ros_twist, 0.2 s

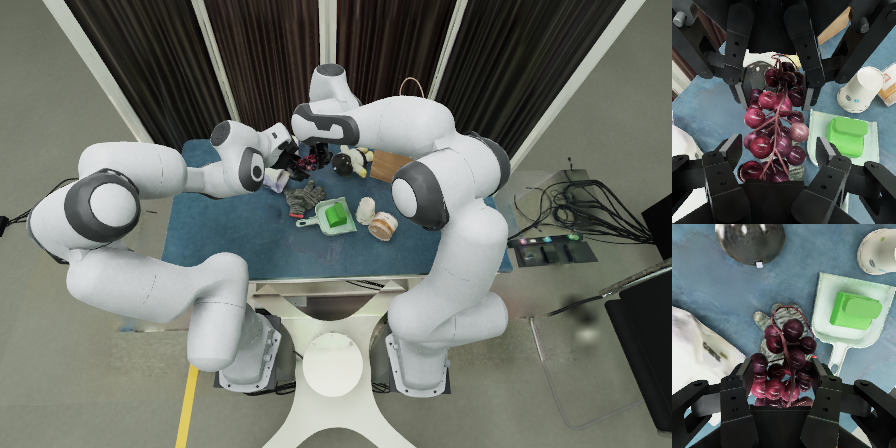R 526 71 204, -8 14 -99, -88 -48 0, 49. L 495 115 200, 30 -52 -80, -87 -49 -1, 66. Camera -196 -7 1159, 46 1 -89, 3 -100 1

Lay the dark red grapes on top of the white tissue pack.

right_twist: {linear: {x: -0.001, y: 0.001, z: -0.002}, angular: {x: 0.00, y: 0.00, z: 0.00}}
right_gripper: {position: 0.009}
left_twist: {linear: {x: 0.004, y: 0.003, z: 0.003}, angular: {x: 0.00, y: -0.02, z: 0.00}}
left_gripper: {position: 0.025}
